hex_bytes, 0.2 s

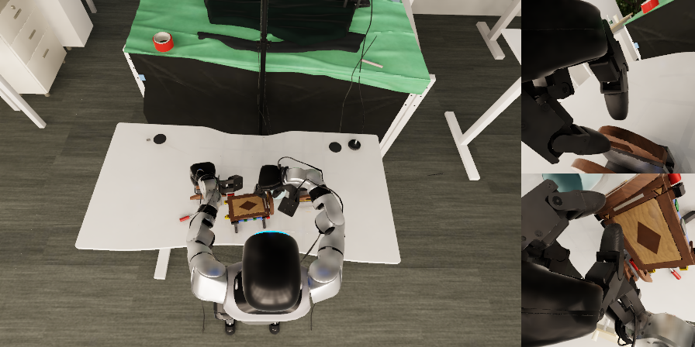R 52 951 458, 2 100 4, -100 2 -7, 19, tips 4 70 130, 2 97 125, -44 44 62. L -181 1027 544, -28 96 2, 9 5 -99, 21, tips 17 -66 129, 16 -92 131, -33 -36 59. Camera 1129, 2 87 50, 100 -2 0

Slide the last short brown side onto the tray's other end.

800800800800800800BEE8008008008008008008008008007F78038468047EC7E2B6D800800800800800800800800800
